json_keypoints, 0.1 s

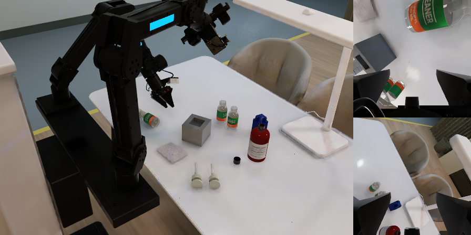R 424 -78 489, 79 35 -50, 61 -48 63, 66. L 413 171 75, 24 -56 -79, 16 83 -54, 80. Camera -269 -857 871, 47 67 -57, 82 -58 0
{"right": {"points": [328.2, -119.8, 548.5, 397.4, -57.1, 461.7, 449.6, -98.4, 516.2]}, "left": {"points": [384.5, 238.1, 170.1, 421.0, 212.4, 48.0, 405.5, 129.6, 101.7]}}

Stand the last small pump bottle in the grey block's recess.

{"right": {"points": [320.7, -110.9, 557.2, 390.4, -41.1, 477.3, 440.3, -93.3, 518.5]}, "left": {"points": [372.5, 249.4, 171.2, 417.6, 221.1, 52.5, 381.2, 140.6, 100.5]}}
